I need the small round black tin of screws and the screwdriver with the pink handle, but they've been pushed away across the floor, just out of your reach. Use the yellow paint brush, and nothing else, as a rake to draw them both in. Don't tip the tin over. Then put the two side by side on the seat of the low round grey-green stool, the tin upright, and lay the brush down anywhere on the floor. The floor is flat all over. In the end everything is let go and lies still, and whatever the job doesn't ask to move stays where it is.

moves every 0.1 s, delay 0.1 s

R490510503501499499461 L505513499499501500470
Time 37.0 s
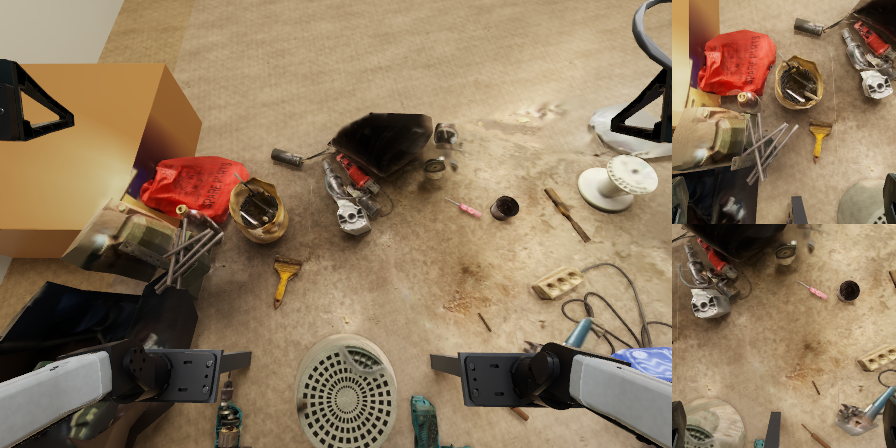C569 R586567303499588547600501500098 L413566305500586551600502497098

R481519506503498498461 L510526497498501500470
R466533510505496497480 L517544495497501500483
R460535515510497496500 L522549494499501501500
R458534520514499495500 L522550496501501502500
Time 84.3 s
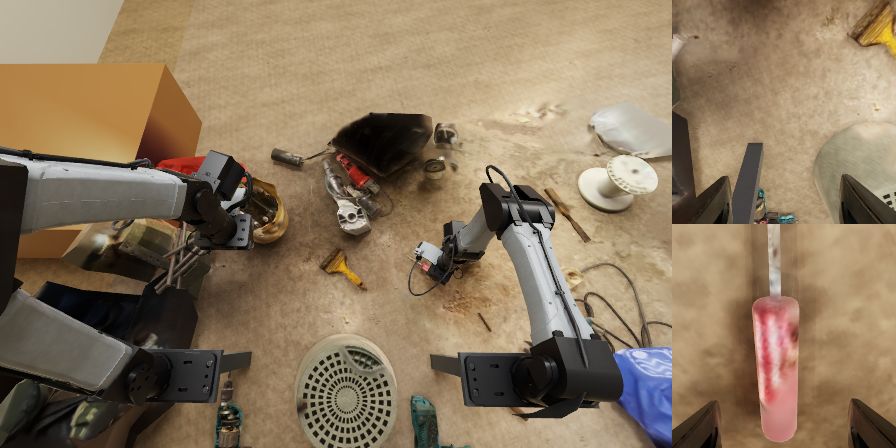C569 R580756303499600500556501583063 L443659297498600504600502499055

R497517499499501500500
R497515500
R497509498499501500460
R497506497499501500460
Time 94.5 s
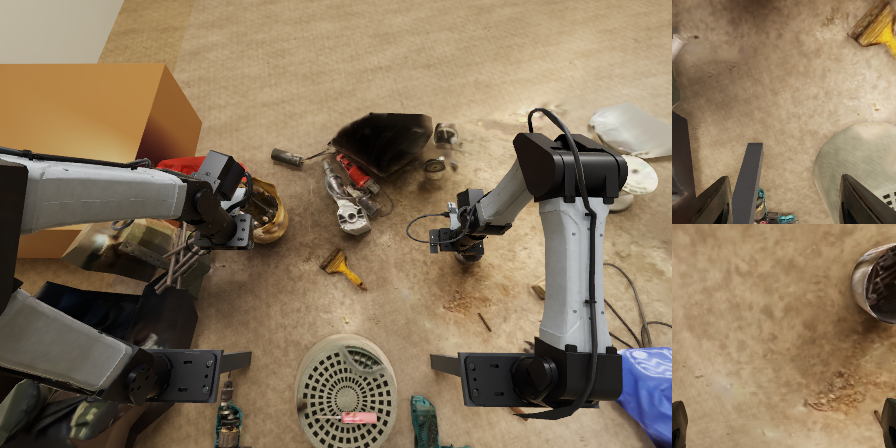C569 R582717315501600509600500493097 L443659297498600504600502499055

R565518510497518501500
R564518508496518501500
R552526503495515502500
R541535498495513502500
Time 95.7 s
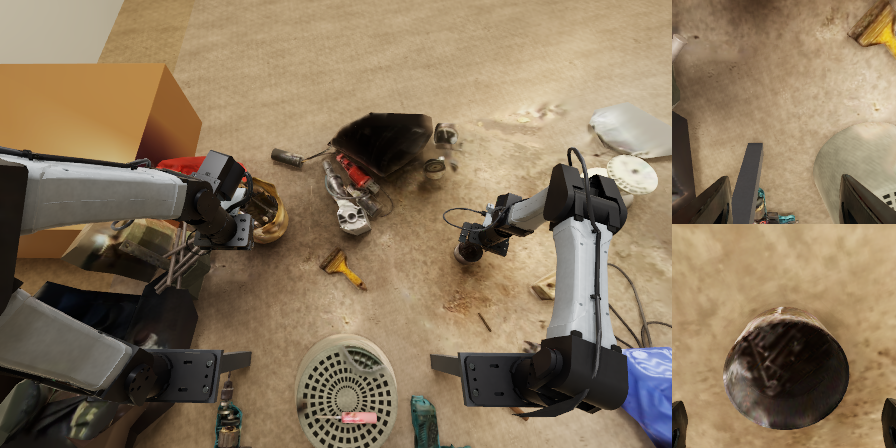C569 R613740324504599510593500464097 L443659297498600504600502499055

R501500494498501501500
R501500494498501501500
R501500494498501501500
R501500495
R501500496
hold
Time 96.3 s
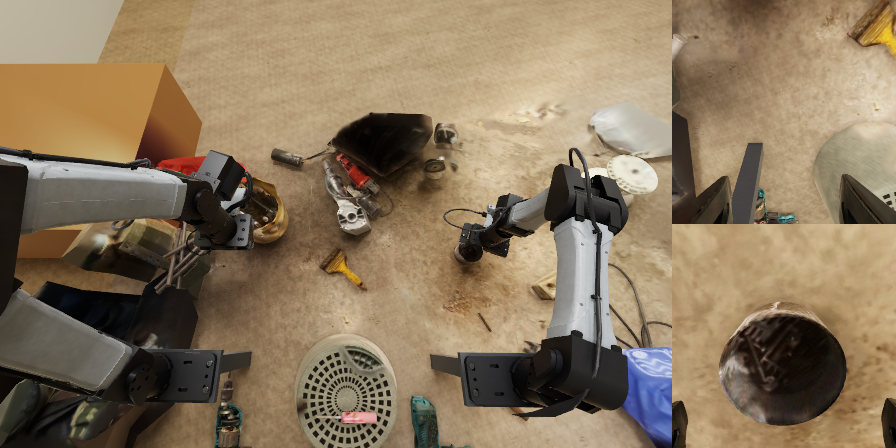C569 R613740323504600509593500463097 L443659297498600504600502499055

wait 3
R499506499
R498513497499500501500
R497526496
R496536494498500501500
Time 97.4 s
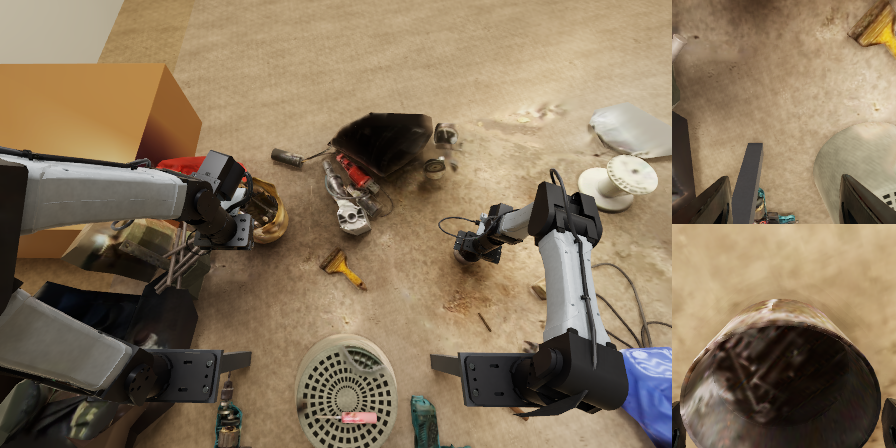C569 R612753320503600507593500463097 L443659297498600504600502499055

R501515504
R501513504501500500500
R499508501501500500460
R499505500500500500460
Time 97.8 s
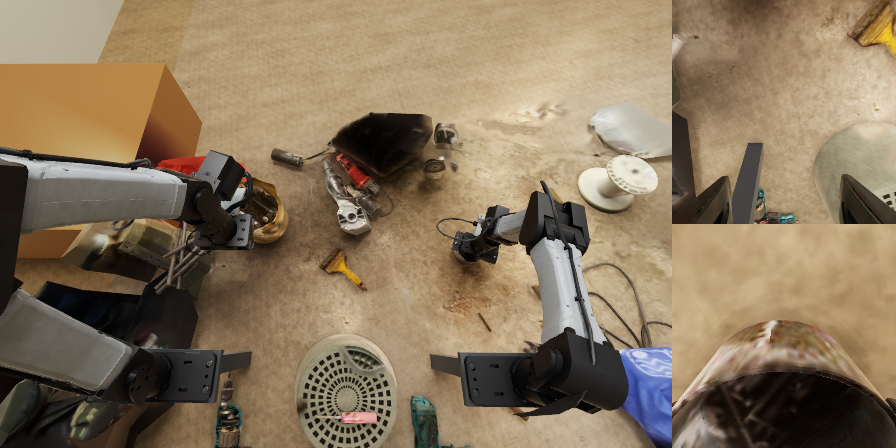C569 R613758322503600508593500463088 L443659297498600504600502499055

R499502500500500500460
R499502500500500500460
R499502500500500500460
R499494499
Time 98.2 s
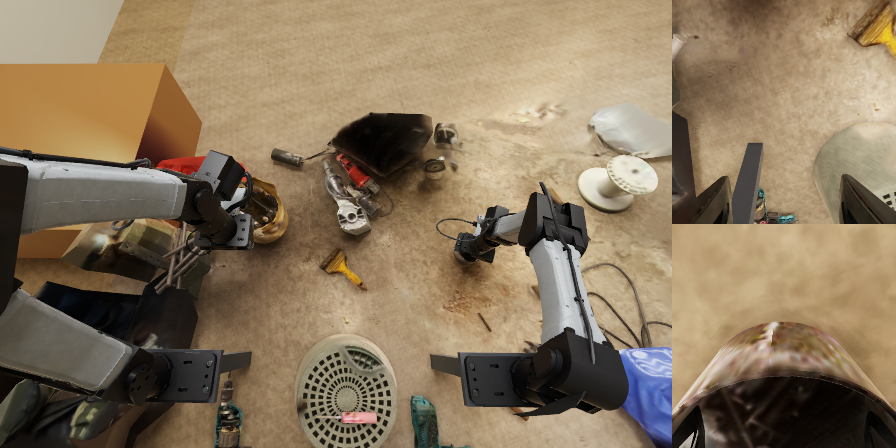C569 R613758322503600508593500463079 L443659297498600504600502499055

R499486500
R494469499500498500490
R492452503501496499490
R489435517505492498490
R501442541511493496490
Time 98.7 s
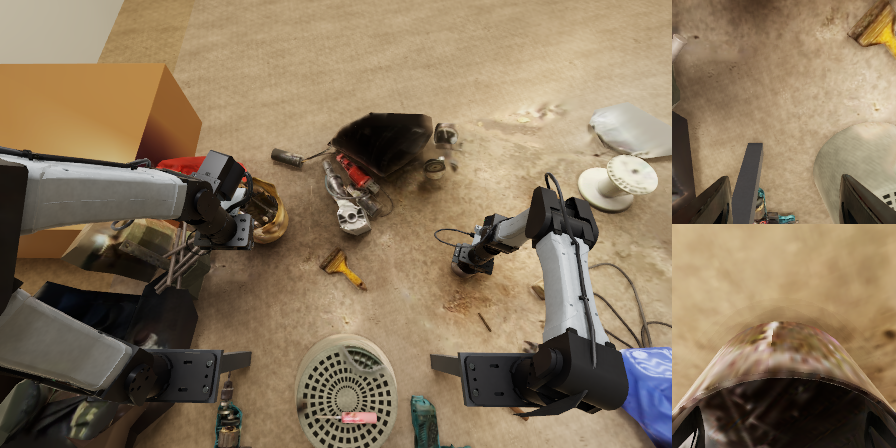C569 R607754308498600496593500463079 L443659297498600504600502499055

R509456557515493494490
R503453553516491494490
R489443535511488496490
R477430526508485497490
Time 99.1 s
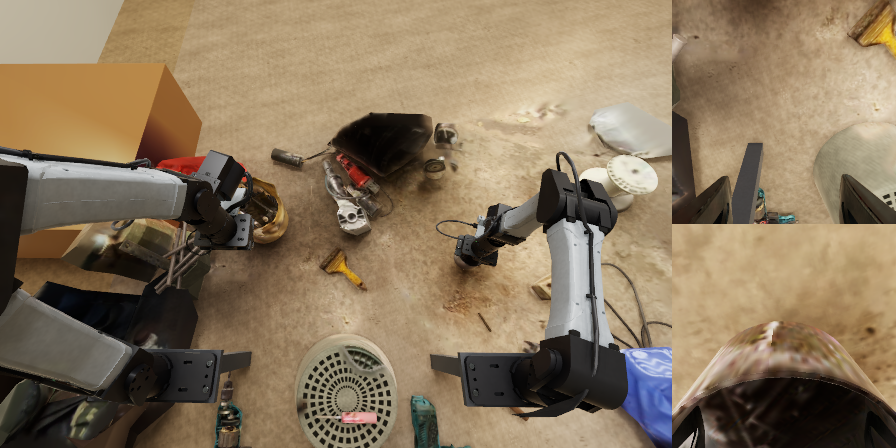C569 R605743313500600501594500467079 L443659297498600504600502499055

R470429529509482497490
R468432534511482497490
R462437533512482498490
R456442527511482498490
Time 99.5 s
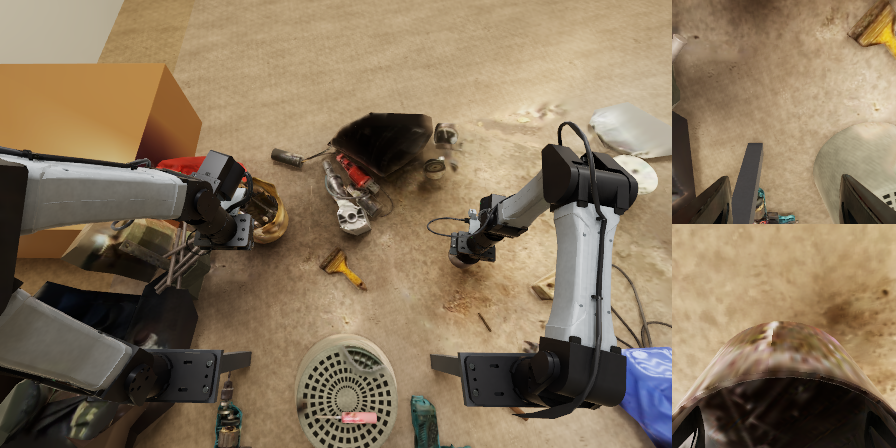C569 R594725312500600499598500481079 L443659297498600504600502499055

R450447522510481499490
R446450519509481499490
R444451520509482500490
R443451519509483500490
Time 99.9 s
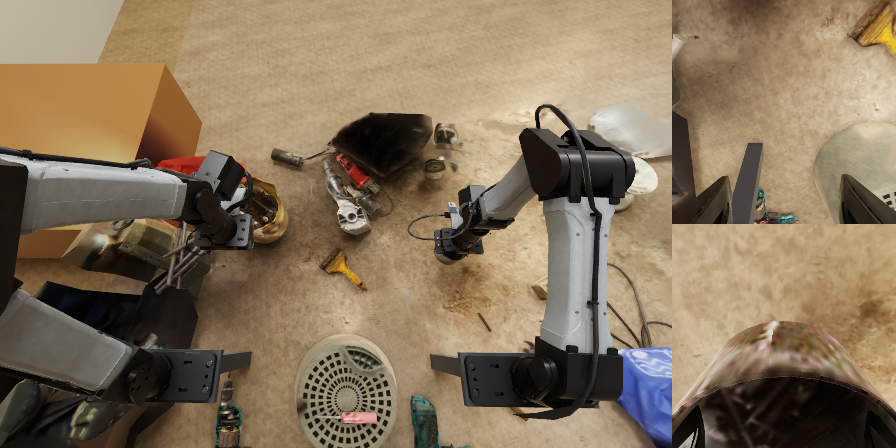C569 R577713311500600501600500501079 L443659297498600504600502499055

R442450516508484501490
R441450510506485501490
R460462508505491501490
R479473506503496501490
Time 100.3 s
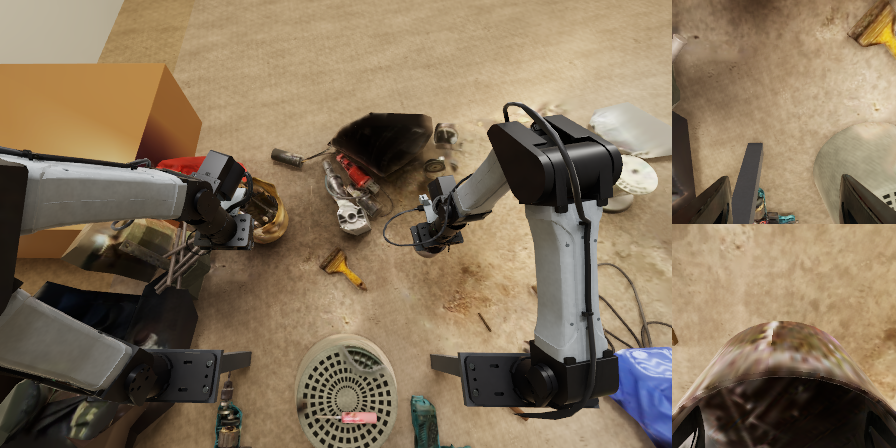C569 R559702313499600506598500521079 L443659297498600504600502499055

R494483505
R501486504
R501486506503501500490
R500485508504501500490
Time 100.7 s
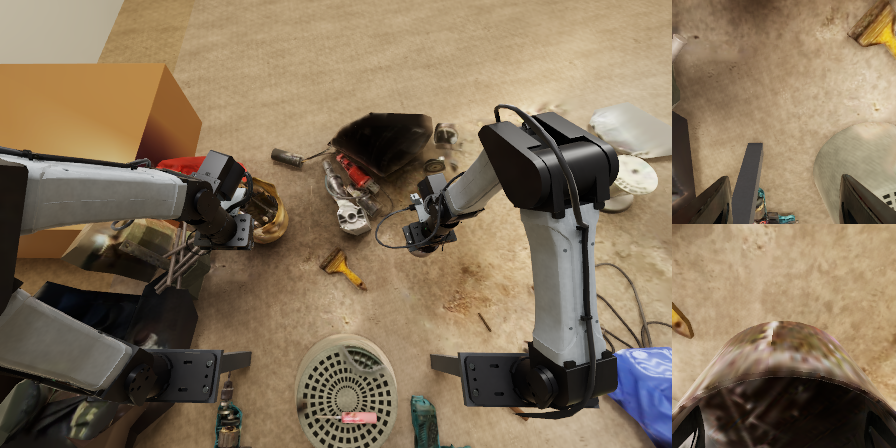C569 R555700313498600505597501523079 L443659297498600504600502499055

R499486509504500500490
R499489511504500500490
R499494508
R500499503
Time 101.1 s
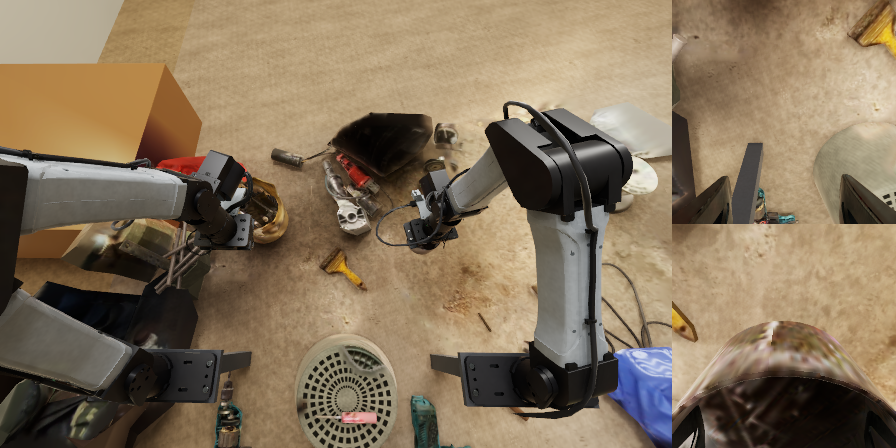C569 R555696314497600507597501523079 L443659297498600504600502499055

hold
hold
R495501491500495499490
R489501481500490499490
R482500469501484500490
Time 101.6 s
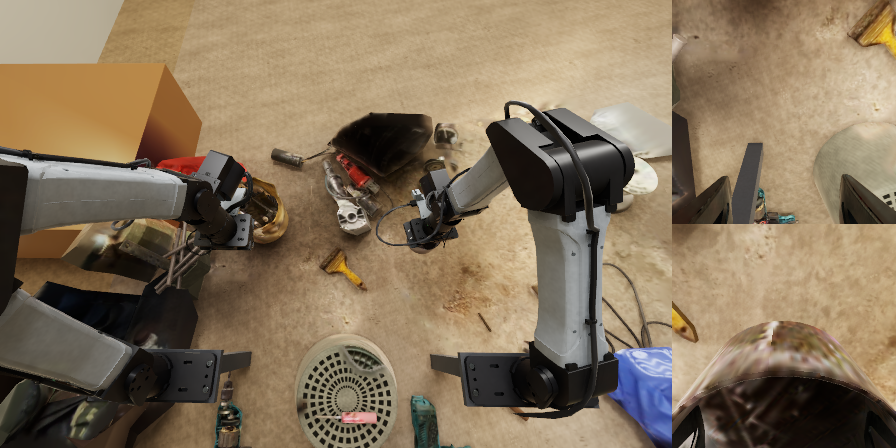C569 R555696313497600507597501523079 L443659297498600504600502499055

R475499467502479500490
R474497477505479501490
R472497482506479502490
R472497482507478503490
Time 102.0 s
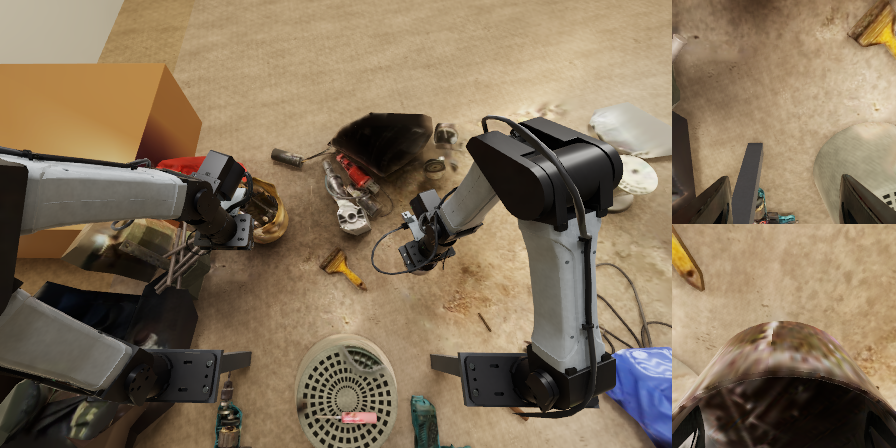C569 R550697298498600501592501538079 L443659297498600504600502499055

R474497482506480503490
R473498478505479503490
R472499476505478503490
R473499478505480503490
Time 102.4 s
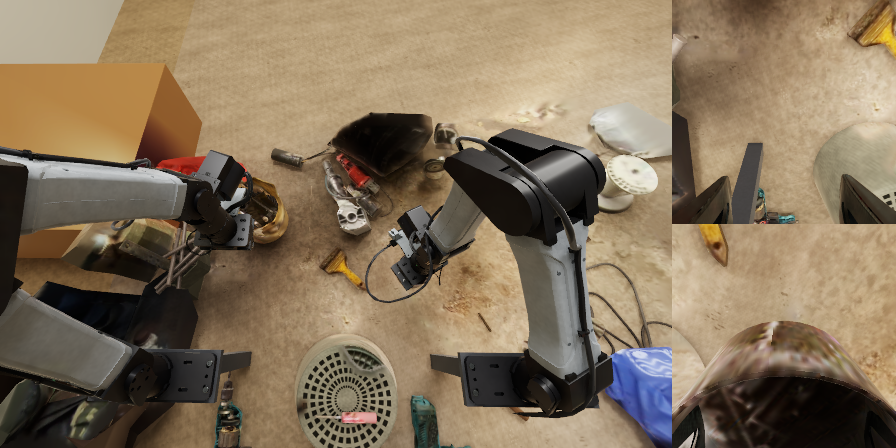C569 R544696289498600502584501555079 L443659297498600504600502499055

R472498476504479503490
R471498475504479504490
R473498477504481504490
R472499474504480504490
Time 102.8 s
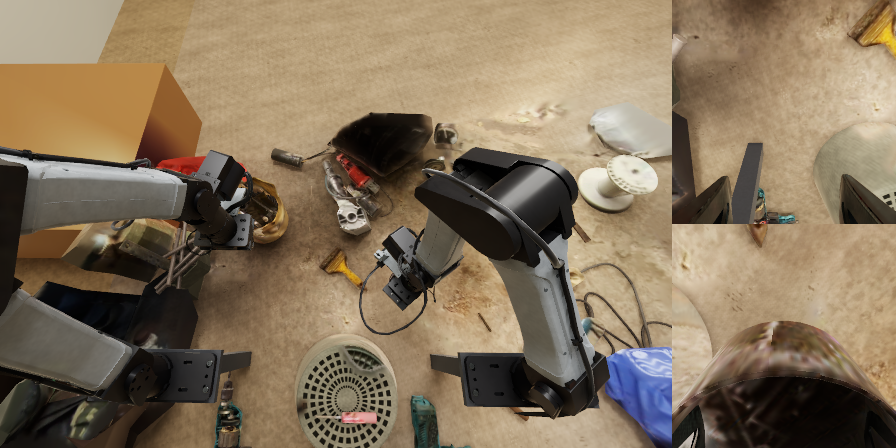C569 R537695279497600502571501570079 L443659297498600504600502499055

R472499471503479504490
R475499473502481503490
R474499471502481503490
R472499470502480504490
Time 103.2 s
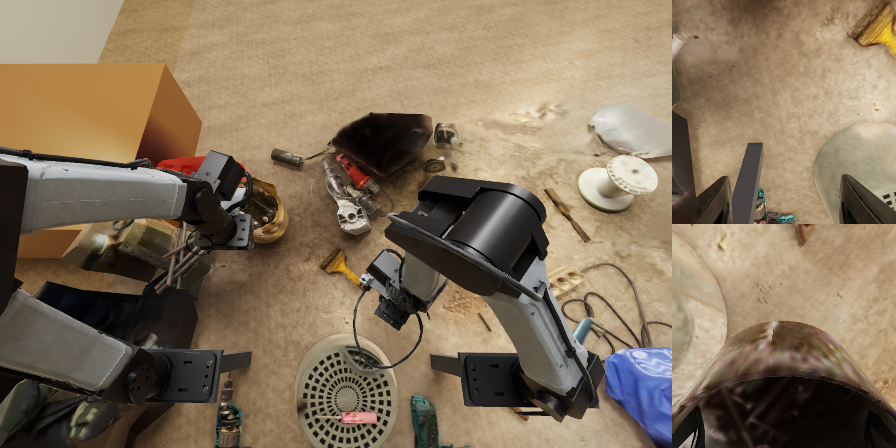C569 R530695269496600502556501583079 L443659297498600504600502499055

R474499471502482504490
R475499468501482503490
R475499467501482503490
R476499469501484503490
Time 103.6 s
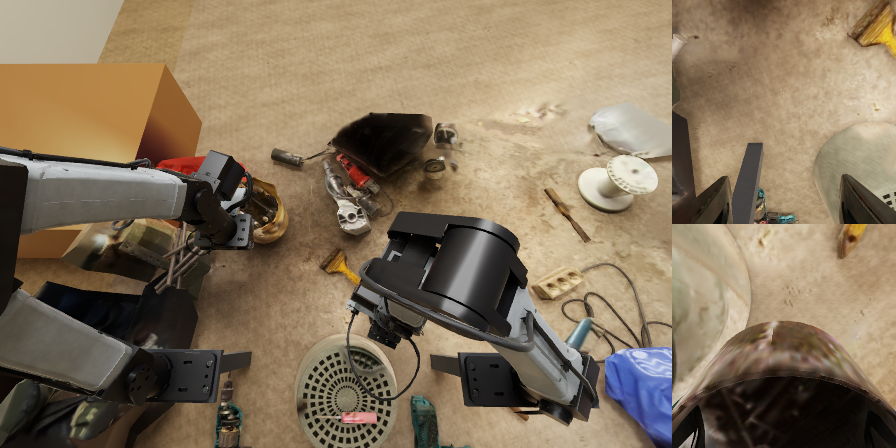C569 R523695258494600502537500593079 L443659297498600504600502499055

R475499467501483503490
R475499466500483503490
R477499469500485503490
R474499468500484503490
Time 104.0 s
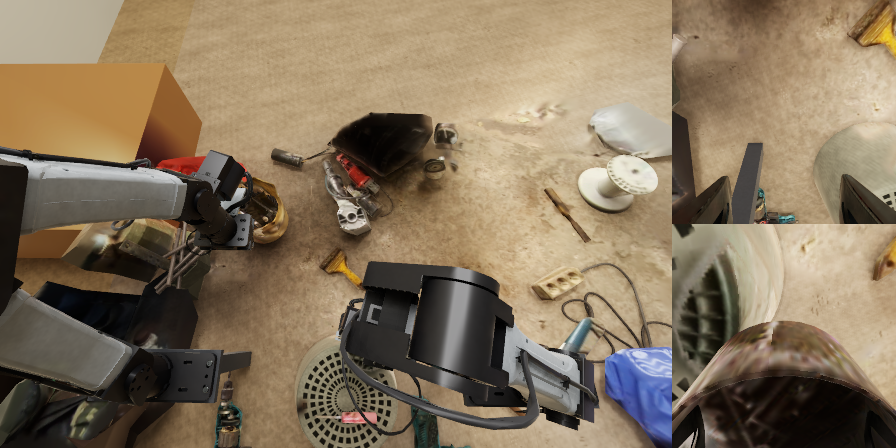C569 R518695247493600501518500598079 L443659297498600504600502499055

R473499466500484502490
R477500467500485500490
R479505466500487500490
R482511466500489499490
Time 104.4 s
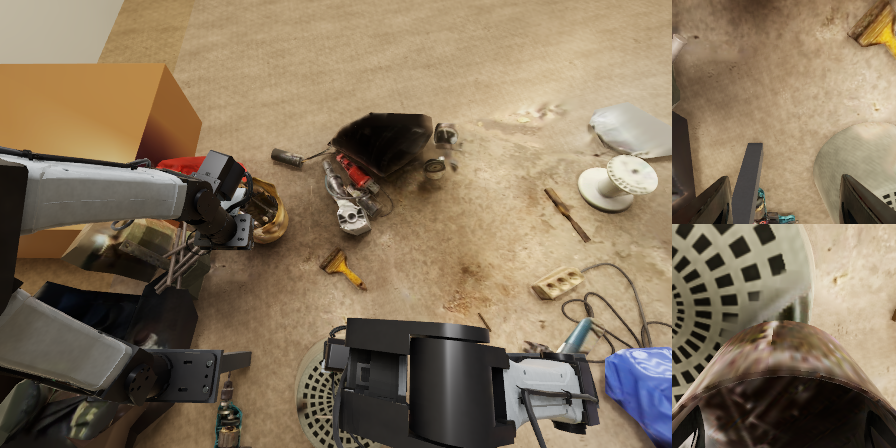C569 R509695236490599500501500600079 L443659297498600504600502499055

R488513472500492498490
R492523472500495496490
R499532473500498494490
R505534477500500493490
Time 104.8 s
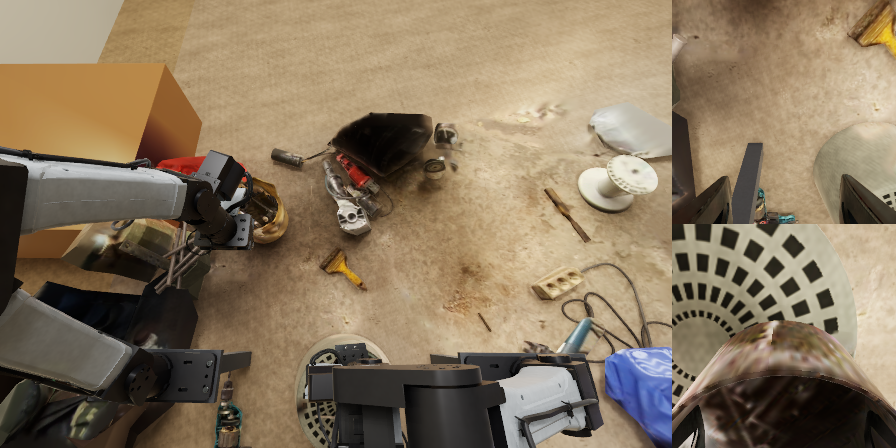C569 R500696227486599498492500600079 L443659297498600504600502499055

R509532485501500494490
R511529494501501495490
R511527499501501496490
R510525499501500497490
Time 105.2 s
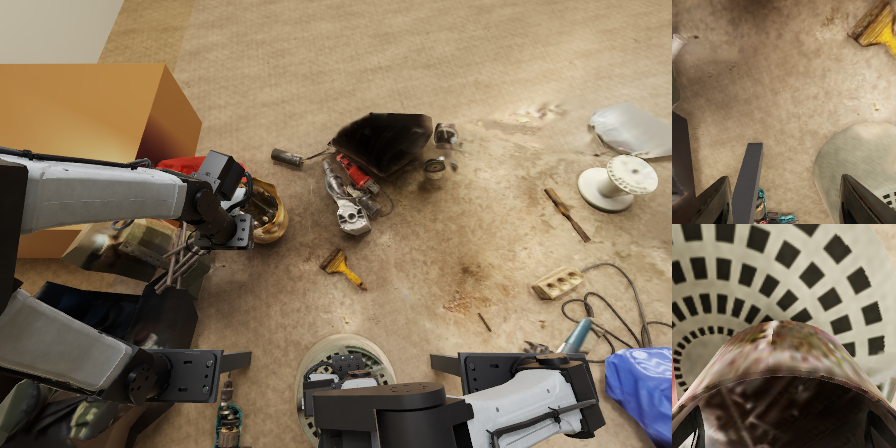C569 R500703222489599498492501600079 L443659297498600504600502499055

R508519499
R505515498
R504512498501499500519
R503512498501499500519
